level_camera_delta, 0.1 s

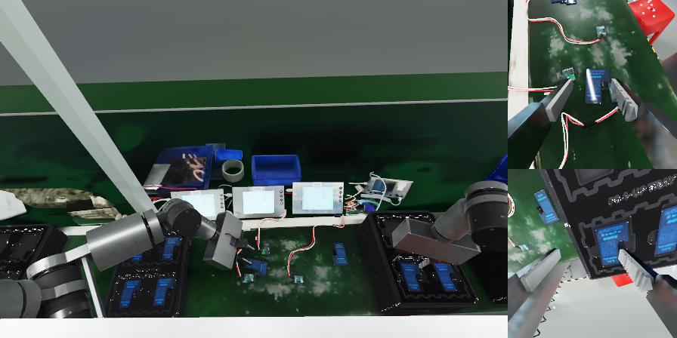R 409 665 213, -4 100 -8, 96 2 -28, 67. L -20 767 265, 63 77 -12, -19 0 -98, 43. Base. Camera 848, -1 78 63, 100 1 0

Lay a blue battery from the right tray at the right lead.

R527490492503494497499 L500500500500500500499 B500500500
